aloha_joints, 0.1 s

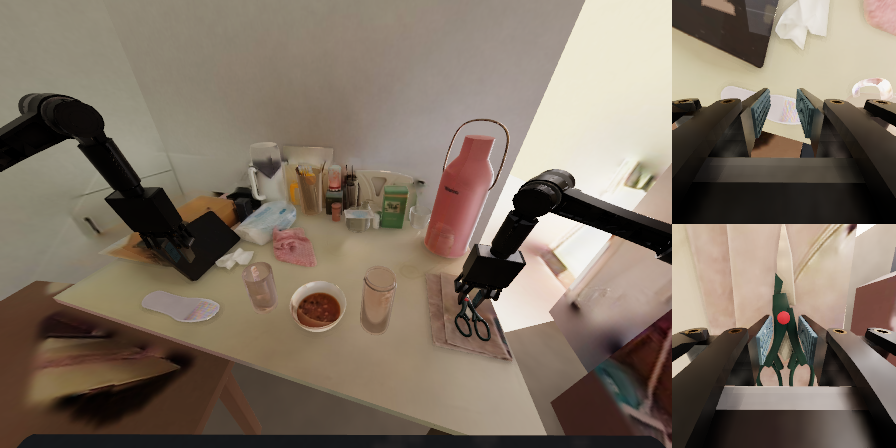R joints 8 31 -95 87 91 53, 508 -374 32, 16 -6 -99, -30 -95 1, 30. L joints -25 36 -77 85 -104 156, 546 420 168, 18 0 -98, 3 -100 0, 30. Torso joints 54. Base. Camera 103 0 547, 85 1 -53, 0 -100 -1
[-0.439, 0.622, -1.336, 1.476, -1.811, 2.716, 0.35, 0.138, 0.541, -1.656, 1.514, 1.589, 0.928, 0.35, 0.054, 0.000, 0.000, 0.000]

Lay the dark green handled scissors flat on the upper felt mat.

[-0.439, 0.622, -1.336, 1.476, -1.811, 2.716, 0.37, 0.138, 0.541, -1.656, 1.514, 1.589, 0.936, 0.65, 0.054, 0.000, 0.000, 0.000]
